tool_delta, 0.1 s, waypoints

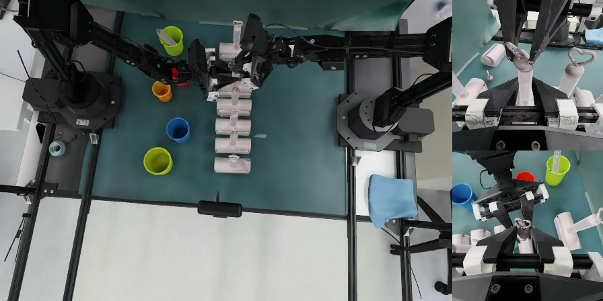R 36 719 394, -70 69 18, 25 -1 97, 20. L 36 774 391, 98 19 8, 9 -1 -100, 17. Camera 901, 1 98 20, 100 -1 0

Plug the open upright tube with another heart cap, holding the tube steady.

R494497504500497501480 L500500500501500500483
